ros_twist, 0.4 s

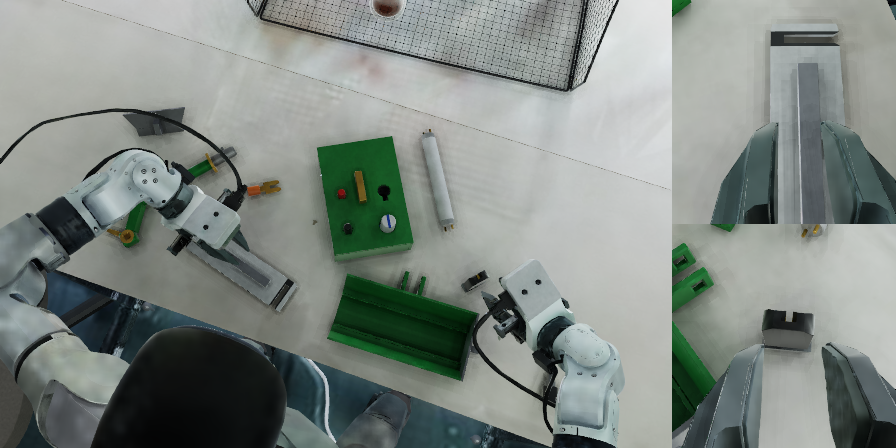R 289 -226 63, 43 58 -69, 81 -59 0, 28. L 227 115 53, -19 -68 -71, -96 27 0, 18. Camera 83 -81 889, 26 10 -96, 33 -95 -1

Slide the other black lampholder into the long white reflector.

right_twist: {linear: {x: 0.013, y: 0.023, z: -0.046}, angular: {x: -0.04, y: 0.04, z: -0.21}}
right_gripper: {position: 0.038}
left_twist: {linear: {x: 0.000, y: 0.000, z: 0.000}, angular: {x: 0.00, y: -0.01, z: 0.00}}
left_gripper: {position: 0.018}
